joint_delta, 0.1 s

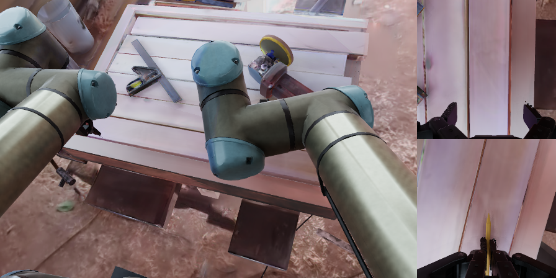R joints 115 -80 108 -118 -91 -77, 413 91 126, 0 -2 -100, -97 -23 1, 5. L joints 98 -94 118 -115 -92 -82, 407 437 156, 0 -3 -100, -100 -2 0, 87. Camera 152 -27 768, 38 26 -89, 29 -94 -16

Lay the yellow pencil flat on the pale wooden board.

R500501501497500500520 L500500500500500500501
